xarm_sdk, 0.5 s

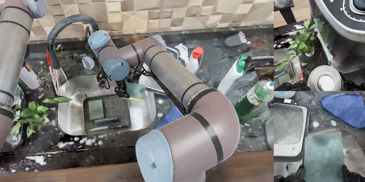R 548 -15 82, -20 -29 -93, -95 29 11, 72. L 618 411 257, -36 12 -93, 33 94 0, 58. Camera 96 -10 1003, 43 -4 -90, -9 -100 0
right.set_servo_cartesian([548.4, -15.4, 81.6, 173.1, -19.8, -104.7])
right.set_gripper_position(695)
left.set_servo_cartesian([618.0, 410.5, 257.1, -179.9, -22.2, 160.5])
left.set_gripper_position(564)

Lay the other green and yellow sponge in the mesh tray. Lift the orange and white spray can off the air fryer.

right.set_servo_cartesian([568.7, 78.6, -69.1, 181.3, -21.1, -94.6])
right.set_gripper_position(308)
left.set_servo_cartesian([618.2, 410.5, 257.2, -179.8, -22.3, 160.5])
left.set_gripper_position(177)
